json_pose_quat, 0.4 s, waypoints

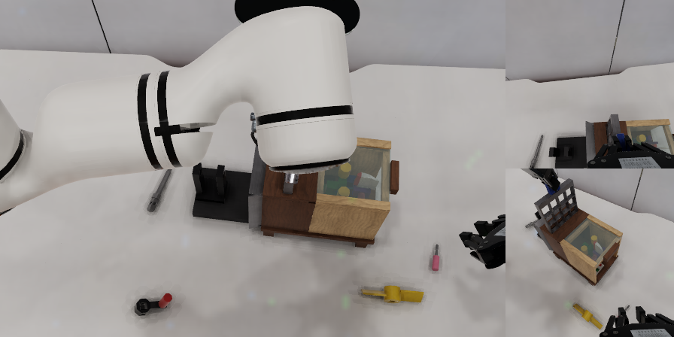R 324 -207 176, 37 28 -88, 59 -80 -1, 19. L 430 12 236, 49 -5 -87, -9 -100 0, 10. Camera 94 51 776, 46 2 -89, 4 -100 0
{"right": {"position": [0.324, -0.207, 0.176], "rotation": [0.078, -0.922, -0.303, -0.227], "gripper": 0.019}, "left": {"position": [0.430, 0.012, 0.236], "rotation": [0.011, 0.966, -0.045, 0.255], "gripper": 0.010}}

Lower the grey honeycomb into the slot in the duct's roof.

{"left": {"position": [0.429, 0.013, 0.223], "rotation": [0.011, 0.966, -0.043, 0.254], "gripper": 0.000}}
